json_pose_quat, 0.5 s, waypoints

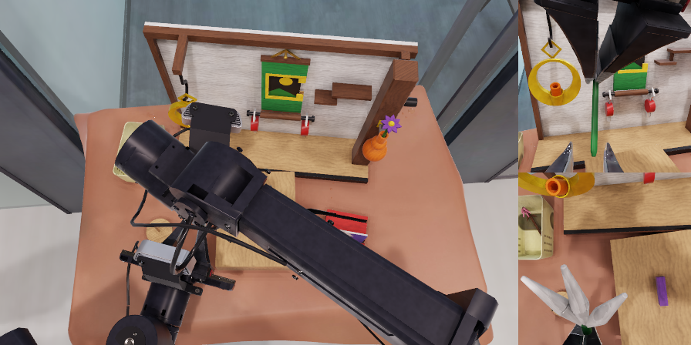R 349 72 229, 45 8 -89, -15 -98 -16, 4. L 296 93 189, 96 -29 1, -29 -96 1, 18. Camera 126 -3 813, 37 0 -93, -3 -100 -1
{"right": {"position": [0.349, 0.072, 0.229], "rotation": [0.063, -0.968, 0.091, -0.227], "gripper": 0.004}, "left": {"position": [0.296, 0.093, 0.189], "rotation": [0.108, 0.696, -0.099, 0.703], "gripper": 0.018}}

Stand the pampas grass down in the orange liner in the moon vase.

{"right": {"position": [0.380, 0.089, 0.241], "rotation": [0.028, -0.913, 0.084, -0.399], "gripper": 0.000}, "left": {"position": [0.286, 0.148, 0.178], "rotation": [0.146, 0.708, -0.169, 0.670], "gripper": 0.019}}
